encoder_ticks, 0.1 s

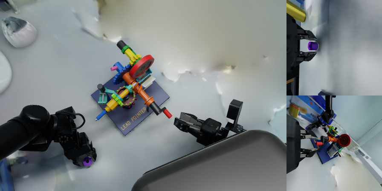R joints 44 -47 27 -121 -60 -12 3, 226 -115 136, 72 61 -34, 25 -68 -69, 36. L joints -68 39 -124 -75 158 50 47, 225 237 24, -51 1 -86, 0 -100 0, 42. Camera 164 42 907, 23 -9 -97, -36 -93 0
2546,1515,2350,672,1371,1914,2080,36,1275,2490,641,1195,3849,2618,2578,42

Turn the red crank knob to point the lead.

2546,1515,2350,672,1371,1914,2080,35,1275,2489,642,1195,3849,2618,2578,46
